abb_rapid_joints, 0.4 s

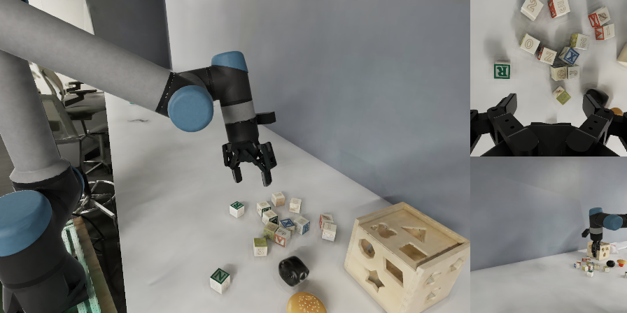R joints -206 -90 118 -127 -104 -39, 466 -146 145, 3 -28 -96, 20 -94 28, 85. Camera 94 -568 495, 54 71 -45, 80 -61 0
MoveAbsJ [-206.1,-90.2,117.8,-126.7,-104.1,-39.0], vmax, fine, tool0;
g_MoveTo 84.9;

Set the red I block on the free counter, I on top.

MoveAbsJ [-204.5,-82.8,115.7,-130.5,-106.6,-72.2], vmax, fine, tool0;
